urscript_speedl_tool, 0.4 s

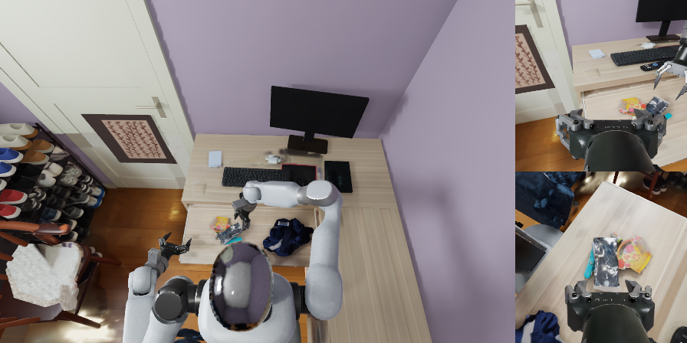R -124 1341 508, -31 93 -18, -49 0 87, 77. L -381 1220 415, 21 57 79, 96 2 -28, 102. Camera 1422, -1 85 53, 100 2 0

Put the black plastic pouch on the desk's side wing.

speedl(in_tool([0.015, 0.007, 0.022, 0.01, 0.00, -0.03]), a=5) # right
rq_move(59) # right
speedl(in_tool([0.000, 0.000, 0.000, 0.00, 0.00, 0.00]), a=5) # left
rq_move(0) # left
